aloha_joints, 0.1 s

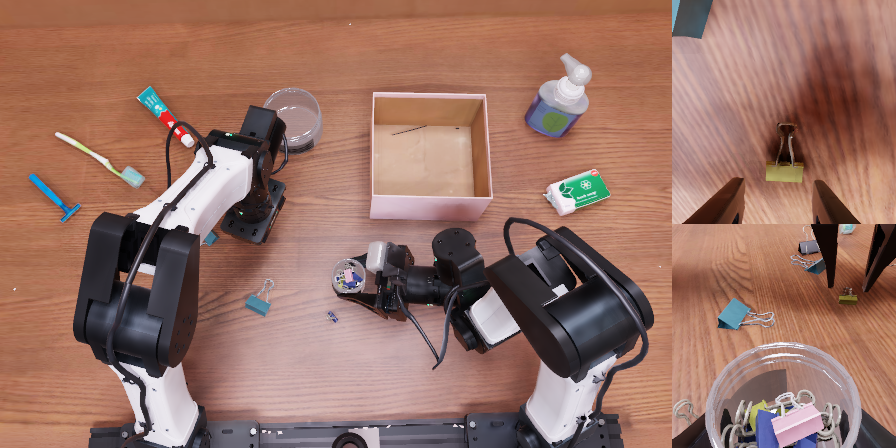R joints 27 112 19 64 -49 -20, 236 9 47, 18 93 -32, 98 -20 -4, 50. L joints -16 114 74 -52 0 -84, 333 152 32, -2 0 -100, 92 -38 -2, 32. Camera 25 32 908, 33 0 -94, -3 -100 -1
[-0.281, 1.986, 1.296, -0.909, 0.001, -1.462, 0.35, 0.473, 1.953, 0.328, 1.125, -0.850, -0.352, 0.55]

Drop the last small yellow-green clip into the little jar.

[-0.285, 2.003, 1.276, -0.869, 0.003, -1.468, 0.36, 0.295, 1.824, 0.247, 0.986, -0.994, -0.497, 0.49]
